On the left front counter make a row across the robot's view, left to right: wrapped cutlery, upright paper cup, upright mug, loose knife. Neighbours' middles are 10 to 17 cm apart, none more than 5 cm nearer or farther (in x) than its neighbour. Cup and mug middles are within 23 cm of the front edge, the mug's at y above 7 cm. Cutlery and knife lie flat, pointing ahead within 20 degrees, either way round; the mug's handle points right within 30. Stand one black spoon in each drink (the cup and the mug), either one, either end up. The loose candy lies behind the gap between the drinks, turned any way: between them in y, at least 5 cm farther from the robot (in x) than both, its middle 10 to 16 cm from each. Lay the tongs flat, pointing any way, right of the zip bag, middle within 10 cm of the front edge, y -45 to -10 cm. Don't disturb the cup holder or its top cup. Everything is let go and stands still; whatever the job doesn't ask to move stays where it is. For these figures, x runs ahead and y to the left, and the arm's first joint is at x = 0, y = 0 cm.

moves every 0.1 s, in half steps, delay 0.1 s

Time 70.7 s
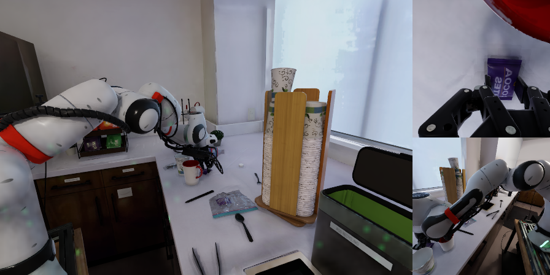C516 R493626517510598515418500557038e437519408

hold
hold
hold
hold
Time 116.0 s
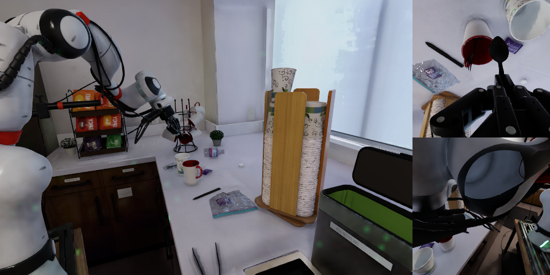C516 R464570499544590502513492599009e401472389

R506514605484498481491
R509516589485498484491
R511526562489500487491
R514532542490502491491
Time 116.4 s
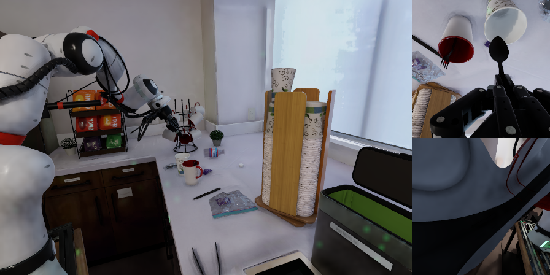C516 R462570513551586499507497600009e401480401

R516536524493504492491
R517534515493504494491
R513538510494504496491
R513542510496504495491
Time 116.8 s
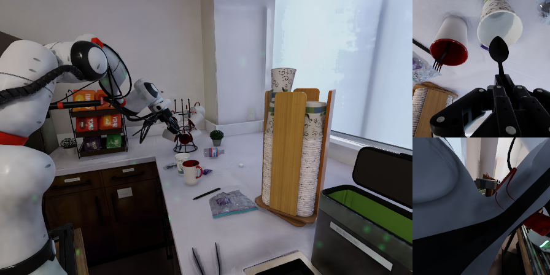C516 R462574515552585498506499600009e401484405

R511562511496504495491
R511580513498506494491
R510602513500506494491
R510616513500506494491
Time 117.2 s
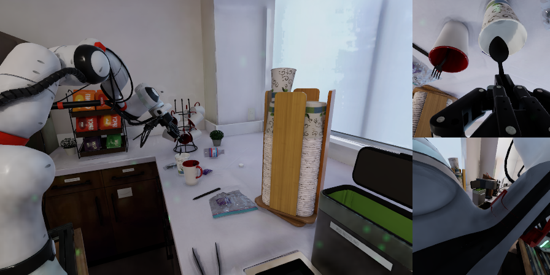C516 R462581515552585496506501600009e402487407

R511616511500506494491
R509608507500506494491
R509586507500506494491
R510566509502506493491
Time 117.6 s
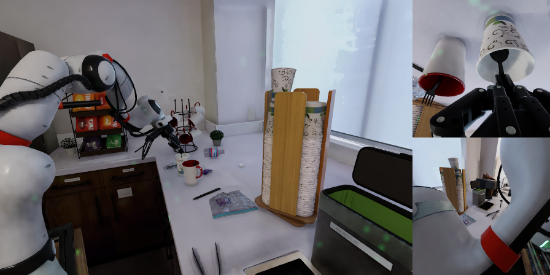C516 R461597516552586496506501600009e403492411

R510540509502504493491
R513522510502504493491
R512512508502504493491
R512510508502506493491
